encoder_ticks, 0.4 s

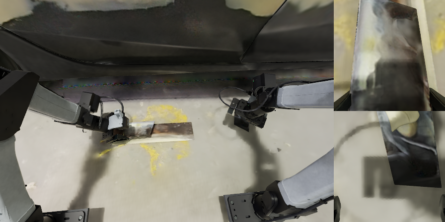R joints -10 108 48 -16 3 22, 331 -375 77, 24 -9 -97, -52 -85 -5, 98. L joints -12 130 53 0 44 72, 315 126 28, 2 -71 -70, -100 -2 -1, 69. Camera 57 2 670, 47 -8 -88, -8 -100 5
1936,3273,2593,1871,2082,2298,98,1913,3522,2646,2049,2546,2870,69

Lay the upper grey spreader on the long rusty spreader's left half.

1861,3315,2586,1996,2064,2104,98,1913,3530,2651,2028,2577,2883,64
